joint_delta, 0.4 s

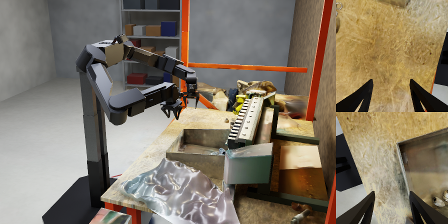R joints -52 37 59 -98 -64 18 87, 536 -135 186, 8 20 -98, 93 -36 0, 52. L joints 59 -43 -73 79 60 -44 -50, 578 170 142, 9 -46 -88, -98 -20 0, 57. Torso joints 37. Base. Camera 900 -1690 797, -23 91 -34, 97 24 0

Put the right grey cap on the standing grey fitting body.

R500500500500500500500499 L500500500500500500500502 B519494504
